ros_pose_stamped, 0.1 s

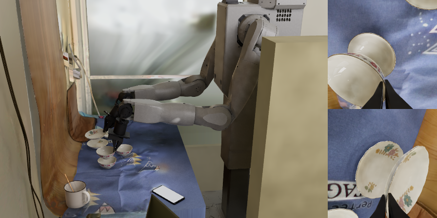R 742 -22 81, 56 27 -79, 72 32 62, 4. L 687 245 94, 26 2 -96, -96 1 -26, 3. Base. Camera 644 1881 892, -11 -93 -34, -99 12 0
right_pose: {position: {x: 0.7417, y: -0.0219, z: 0.0813}, orientation: {x: 0.511, y: 0.795, z: 0.279, w: 0.170}}
right_gripper: {position: 0.0042}
left_pose: {position: {x: 0.6868, y: 0.2453, z: 0.0939}, orientation: {x: -0.698, y: 0.704, z: -0.087, w: 0.101}}
left_gripper: {position: 0.0031}
base: {forward: 0.0000, left: 0.0000, turn_left: 0.000}

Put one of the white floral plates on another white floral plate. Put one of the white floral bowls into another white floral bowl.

right_pose: {position: {x: 0.7394, y: -0.0279, z: 0.0582}, orientation: {x: 0.514, y: 0.797, z: 0.273, w: 0.162}}
right_gripper: {position: 0.0000}
left_pose: {position: {x: 0.6840, y: 0.2441, z: 0.0783}, orientation: {x: -0.697, y: 0.706, z: -0.076, w: 0.098}}
left_gripper: {position: 0.0000}
base: {forward: -0.0003, left: 0.0000, turn_left: 0.000}
